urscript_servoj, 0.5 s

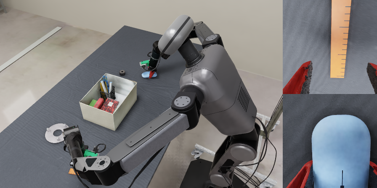R joints 14 115 -76 -23 -54 13, 414 -403 16, 22 13 -97, 54 -84 1, 56. L joints -24 115 -77 12 76 123, 404 433 84, -1 1 -100, -27 96 1, 55. Camera -111 867 1127, 31 -66 -69, -91 -42 0
servoj([0.2406, 2.0066, -1.3194, -0.4091, -0.9476, 0.2247]) # right
rq_move(96) # right
servoj([-0.4227, 2.0130, -1.3494, 0.2033, 1.3234, 2.1492]) # left
rq_move(99) # left

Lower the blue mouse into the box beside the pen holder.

servoj([0.2822, 1.9861, -1.2715, -0.3856, -0.9860, 0.2302]) # right
rq_move(211) # right
